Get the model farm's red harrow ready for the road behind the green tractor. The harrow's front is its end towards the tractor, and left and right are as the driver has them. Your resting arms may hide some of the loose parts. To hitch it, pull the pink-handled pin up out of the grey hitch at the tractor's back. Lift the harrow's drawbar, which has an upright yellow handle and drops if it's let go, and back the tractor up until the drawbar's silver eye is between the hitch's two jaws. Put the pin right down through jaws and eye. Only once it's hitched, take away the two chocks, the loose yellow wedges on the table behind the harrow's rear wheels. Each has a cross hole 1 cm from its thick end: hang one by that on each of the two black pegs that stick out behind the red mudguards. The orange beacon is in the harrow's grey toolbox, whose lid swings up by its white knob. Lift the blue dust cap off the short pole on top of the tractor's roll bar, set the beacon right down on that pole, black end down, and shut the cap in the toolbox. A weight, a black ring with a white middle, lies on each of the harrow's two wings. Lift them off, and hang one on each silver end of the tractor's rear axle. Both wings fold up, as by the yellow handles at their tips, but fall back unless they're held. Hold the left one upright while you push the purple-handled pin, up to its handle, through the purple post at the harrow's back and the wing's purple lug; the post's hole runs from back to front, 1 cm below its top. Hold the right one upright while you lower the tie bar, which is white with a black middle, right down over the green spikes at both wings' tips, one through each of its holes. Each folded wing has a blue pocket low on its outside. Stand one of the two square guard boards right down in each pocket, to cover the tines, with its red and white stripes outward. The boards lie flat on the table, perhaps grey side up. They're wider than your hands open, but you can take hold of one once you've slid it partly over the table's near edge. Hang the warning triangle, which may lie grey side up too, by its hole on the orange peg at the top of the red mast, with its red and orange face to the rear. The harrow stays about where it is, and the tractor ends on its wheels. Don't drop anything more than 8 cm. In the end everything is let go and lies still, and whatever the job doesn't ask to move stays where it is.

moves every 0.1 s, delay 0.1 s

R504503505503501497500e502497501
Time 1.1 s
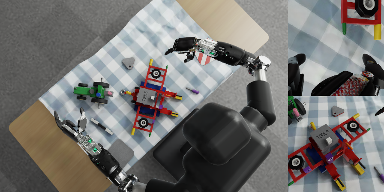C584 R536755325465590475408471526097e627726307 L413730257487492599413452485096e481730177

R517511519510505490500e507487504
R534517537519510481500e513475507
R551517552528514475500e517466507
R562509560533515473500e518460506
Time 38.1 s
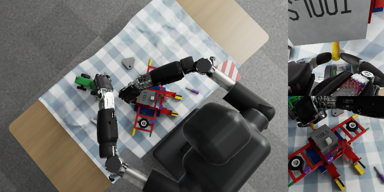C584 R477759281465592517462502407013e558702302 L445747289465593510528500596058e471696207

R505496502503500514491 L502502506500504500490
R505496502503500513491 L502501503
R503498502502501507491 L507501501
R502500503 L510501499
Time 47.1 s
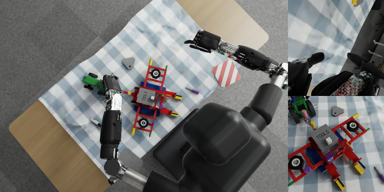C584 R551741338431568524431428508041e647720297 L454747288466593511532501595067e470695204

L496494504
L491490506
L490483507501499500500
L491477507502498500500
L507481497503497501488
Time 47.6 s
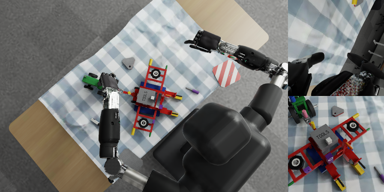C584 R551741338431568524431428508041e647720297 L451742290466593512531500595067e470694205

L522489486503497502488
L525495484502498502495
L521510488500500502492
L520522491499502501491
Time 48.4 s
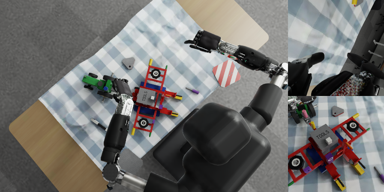C584 R551741338431568524431428508041e647720297 L465745284462591514531498595050e469694200

L508517499499502500500
L505514499499502501500
L504511498
L503509499
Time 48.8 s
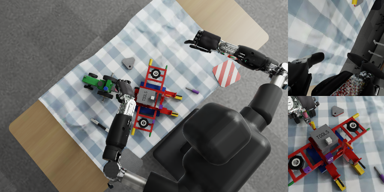C584 R551741338431568524431428508041e647720297 L468750284461591514533499594046e469696201

L503508499
L503508499499501500500
L503507499
L502507499
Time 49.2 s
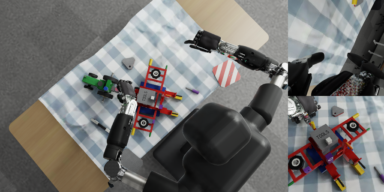C584 R551741338431568524431428508041e647720297 L469753284461591514533499594046e470697202

L501506499
L501504499
L500502499
L500502499
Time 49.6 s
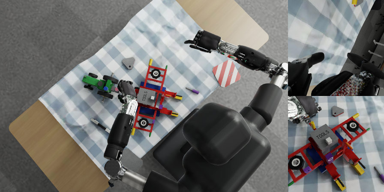C584 R551741338431568524431428508041e647720297 L470754284461591514534500594046e470698202

L500502499
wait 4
L494502501500501500486
L490503501500502500486
L489503500499501500495
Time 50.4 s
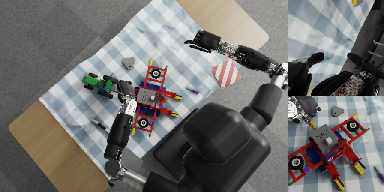C584 R551741338431568524431428508042e647720297 L468755284462591515535500594034e470698202

L492502499
L494502500
L494502501
L494502502
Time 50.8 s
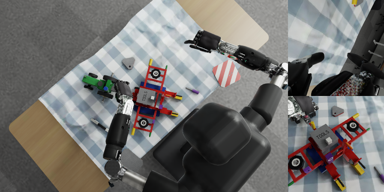C584 R551741338431568524431428508042e647720297 L465756284461591514535500594031e470699202

L495502502
L495502502
L497501501
L499500501500501500471
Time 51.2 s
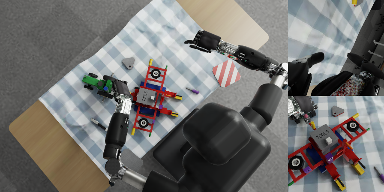C584 R551741338431568524431428508042e647720297 L463757285461591514535501594031e470699203

L501500500500501500471
L500500500500500500490
L500500500500500500490
L500500500500500500490
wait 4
L500494500
L500487500
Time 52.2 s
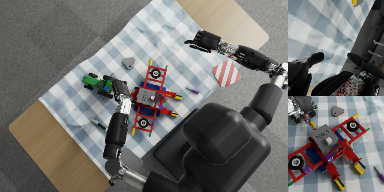C584 R551741338431568524431428508042e647720297 L463757285461591514536501593015e470699203

L500482501
L500482501
L503489499
L505495498
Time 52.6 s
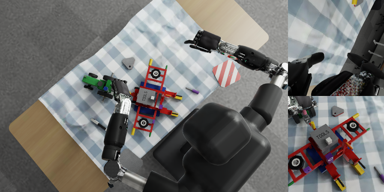C584 R551741338431568524431428508042e647720297 L463751285461591514536501593015e469696202

L506498497
L505499497
L504499497
L504500497
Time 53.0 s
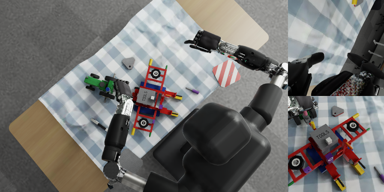C584 R551741338431568524431428508042e647720297 L466750284462591515536500593015e469696201

L504500497
L502500498
hold
hold
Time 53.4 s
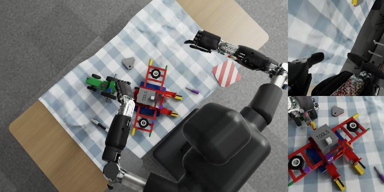C584 R551741338431568524431428508042e647720297 L467750283462591515536500593015e469696200

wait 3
L499500500
L498500500
L498504500
L499509500
L501511500
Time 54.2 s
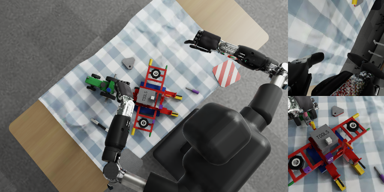C584 R551741338431568524431428508042e647720297 L466751283461591515536500593015e469696200

L501509500
L500508500
L500508500
L500508499
